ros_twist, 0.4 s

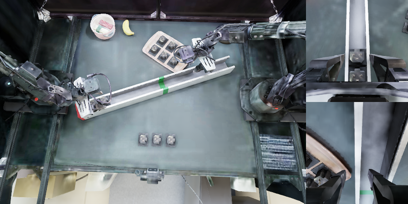R 128 -157 61, -10 28 -95, -93 -36 0, 34. L -42 219 81, 20 -53 -82, -94 -35 0, 54. Camera -270 -1 813, 30 2 -96, 4 -100 -1

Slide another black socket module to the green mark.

right_twist: {linear: {x: -0.001, y: 0.000, z: -0.001}, angular: {x: 0.00, y: 0.01, z: 0.00}}
right_gripper: {position: 0.000}
left_twist: {linear: {x: 0.000, y: 0.000, z: 0.000}, angular: {x: 0.00, y: 0.00, z: 0.00}}
left_gripper: {position: 0.023}
